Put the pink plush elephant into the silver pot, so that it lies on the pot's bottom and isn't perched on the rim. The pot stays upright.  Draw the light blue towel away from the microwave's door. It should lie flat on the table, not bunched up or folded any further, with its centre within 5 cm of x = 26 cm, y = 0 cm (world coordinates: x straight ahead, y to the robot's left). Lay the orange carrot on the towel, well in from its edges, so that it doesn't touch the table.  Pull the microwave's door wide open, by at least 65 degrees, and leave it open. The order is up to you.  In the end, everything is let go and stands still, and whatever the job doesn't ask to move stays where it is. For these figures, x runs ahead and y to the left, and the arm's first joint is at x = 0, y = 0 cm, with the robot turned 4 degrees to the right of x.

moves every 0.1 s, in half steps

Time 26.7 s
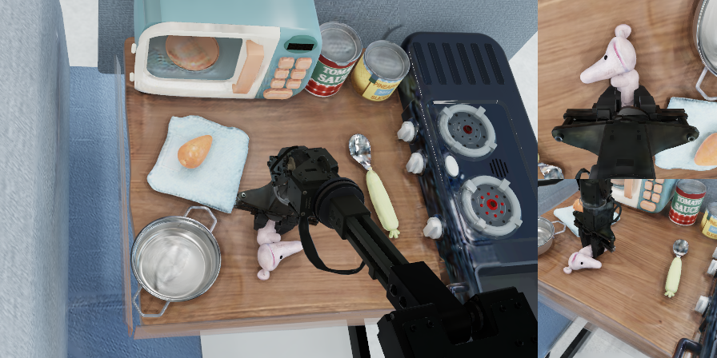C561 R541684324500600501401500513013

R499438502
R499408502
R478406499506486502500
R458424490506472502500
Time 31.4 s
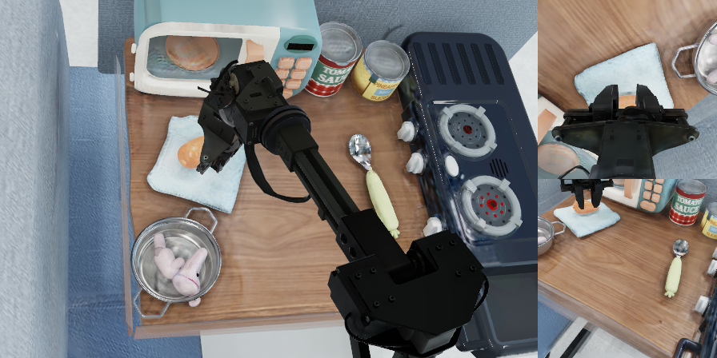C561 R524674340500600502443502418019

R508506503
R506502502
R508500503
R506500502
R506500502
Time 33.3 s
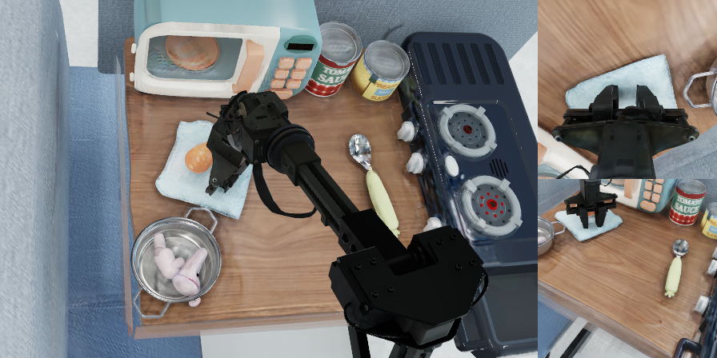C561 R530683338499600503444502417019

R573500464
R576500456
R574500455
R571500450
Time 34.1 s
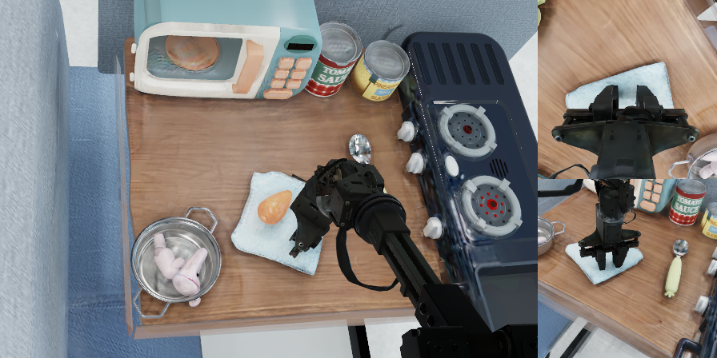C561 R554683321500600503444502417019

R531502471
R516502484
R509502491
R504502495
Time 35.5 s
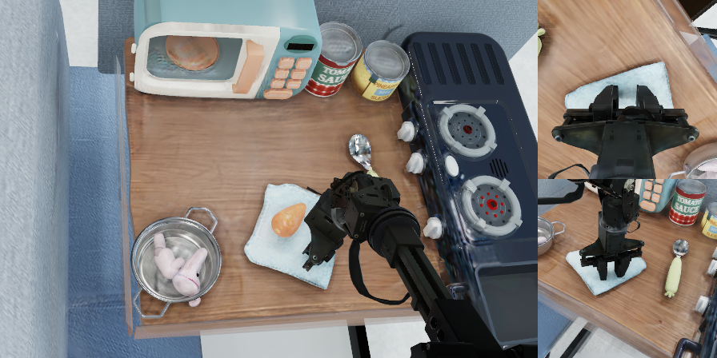C561 R558683317500600499442499419019

R500428507
R488410531512508501500
R476404547518518506500
R452426581529536514524
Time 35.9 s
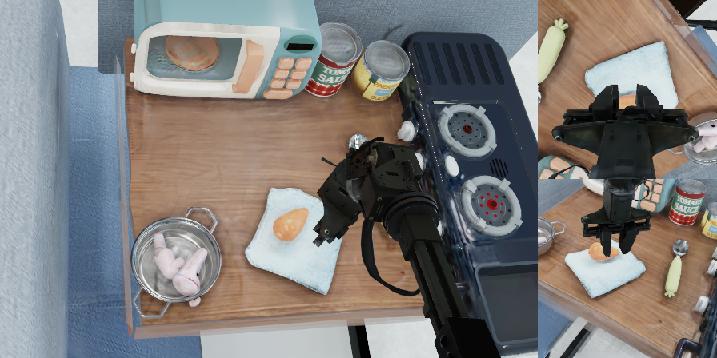C561 R556669322498600504433501425024

R430448607538554520524
R418462618539558521513
R412466619539556521500
R413470610538550520500
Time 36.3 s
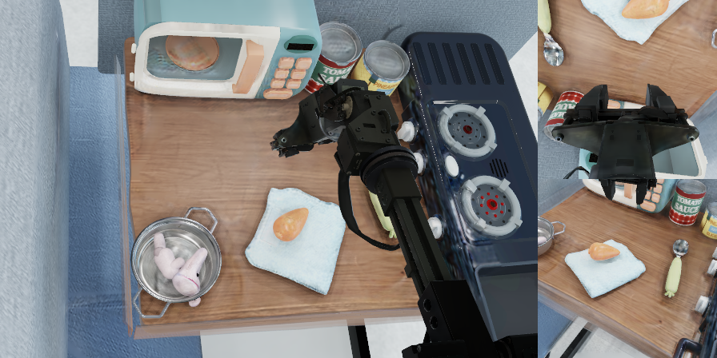C561 R545661342492595531408505461042

R418470604534544517500
R435478574523530512500
R451484548517516507500
R468488524509506504500
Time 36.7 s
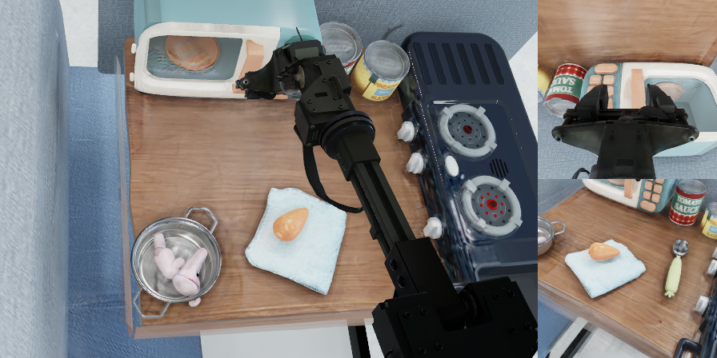C561 R535658357495588548401501487042

R479488512506498502500
R487488508
R488486506
R486488505
R486488505
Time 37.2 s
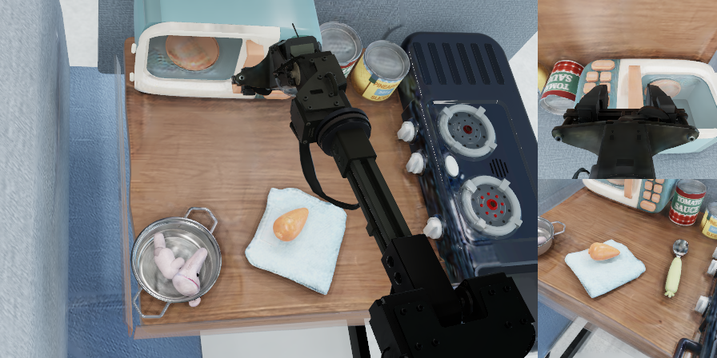C561 R534658358495587549401501487042

R489490505
R493494503
R497498500
hold
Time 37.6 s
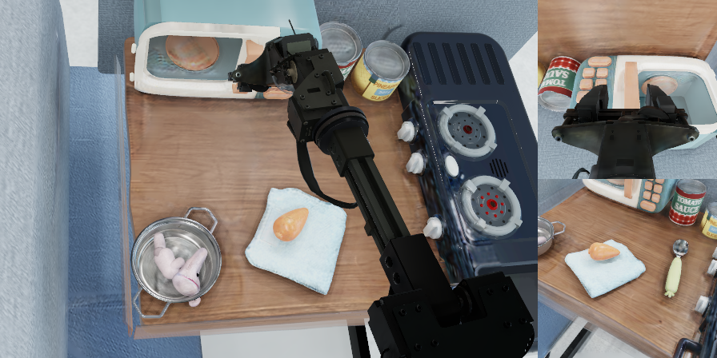C561 R533657358494587550401501487042

hold
R497502508
R496506516
R494512525
R493516530
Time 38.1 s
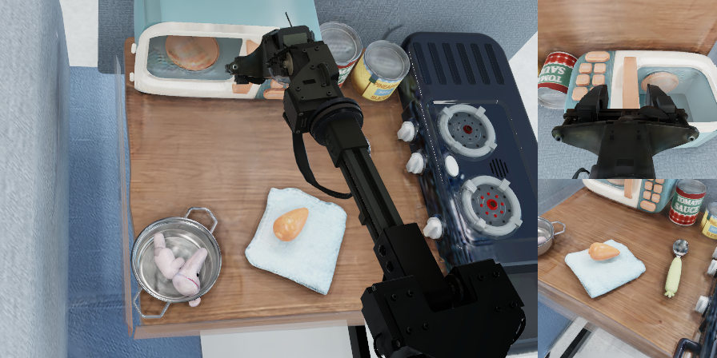C561 R532657362494586550401501487042

R493516527
R495514521
R497510510498500499460
R499504504500500500460
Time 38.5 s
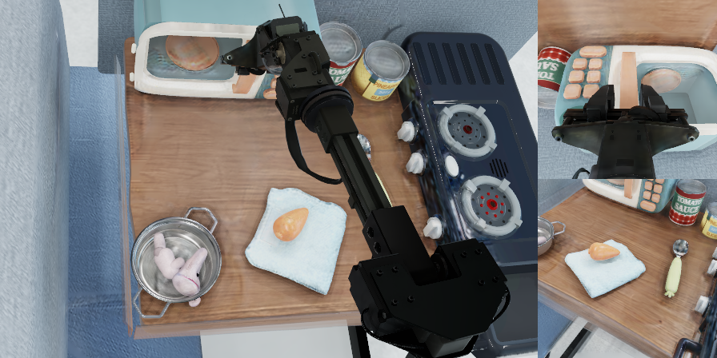C561 R531659365494586550401501486027

R500502500500500500473
R503500500500502500480
R503502500500502500480
R503502500499500502480
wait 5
R499500494500506500490
R501502488500512500490
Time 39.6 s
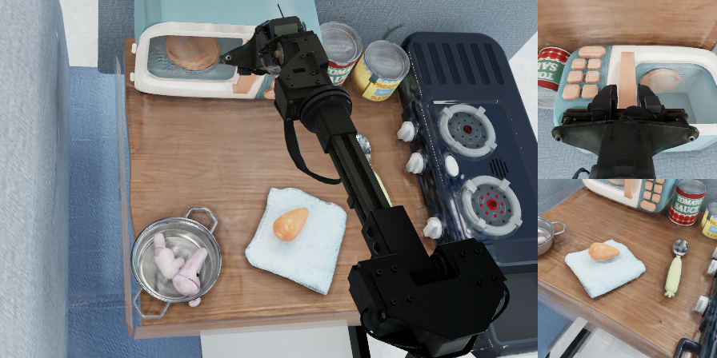C561 R531659365495586551401501488021

R497498473500524500490
R495500459500534500490
R485500442499542502490
R479500433497550500490
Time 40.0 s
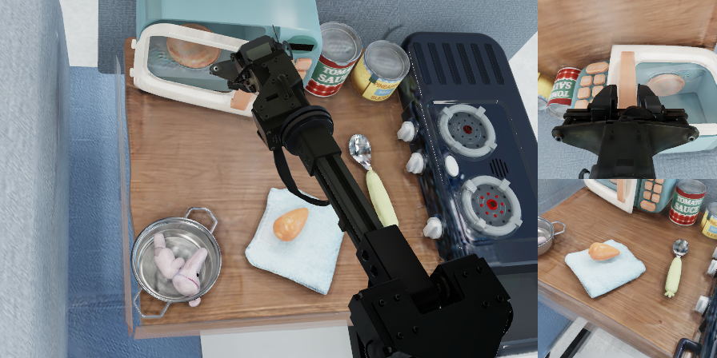C561 R529659359505585552400501509021

R470500429493552503490
R460500429489552505490
R456502431485556507490
R451504435485554507490
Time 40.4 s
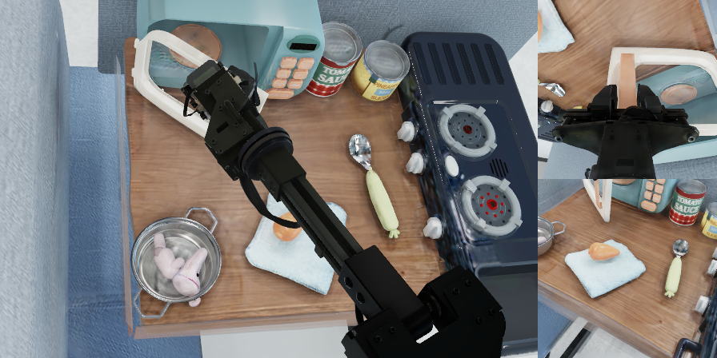C561 R523659344523589540414499551021

R445504443487552508490
R440504450489556509490
R434504455489556512490
R430506460489556512490
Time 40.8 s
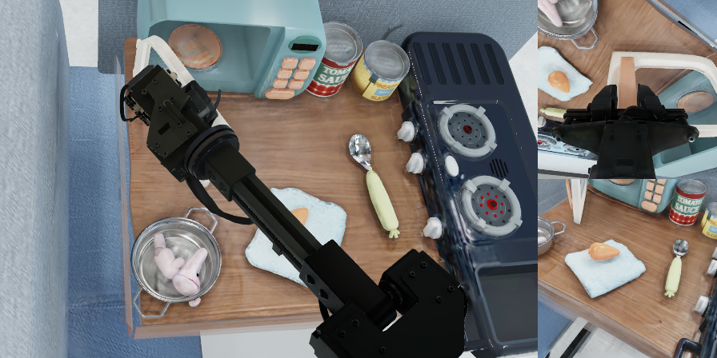C561 R512658335530592524440499580021

R438508470492548511490
R446506479494540508490
R463504486495528506490
R477502491496518505490
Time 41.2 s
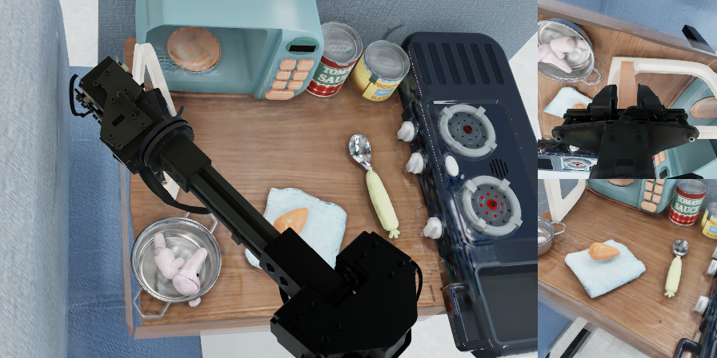C561 R503660332530594514460499592021

R489498495498512503490
R495498496499508502490
hold
hold
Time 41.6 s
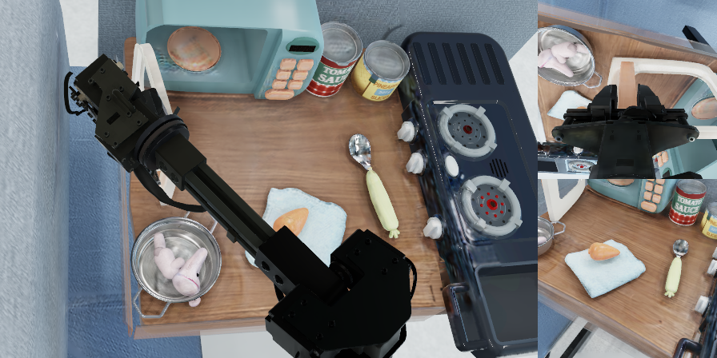C561 R502660331530595513462499593021

hold
R500496497
hold
hold
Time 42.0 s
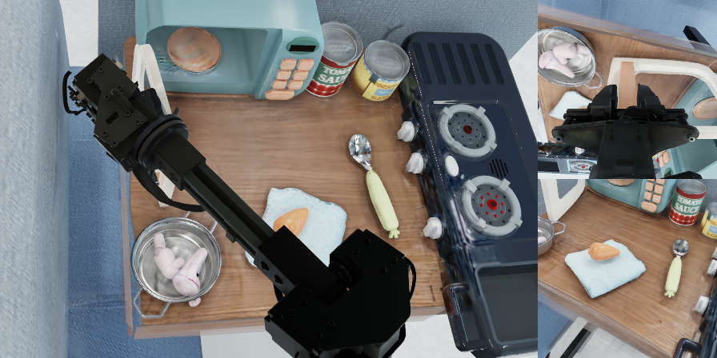C561 R502660331530595513463499593021

hold
hold
hold
R500500500500500500520
R500502500500500500520
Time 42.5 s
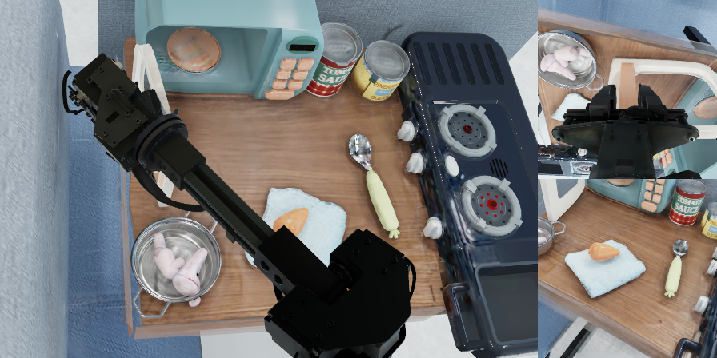C561 R502660331529595512466499594031

R502500501500498500516
hold
hold
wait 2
R496486499
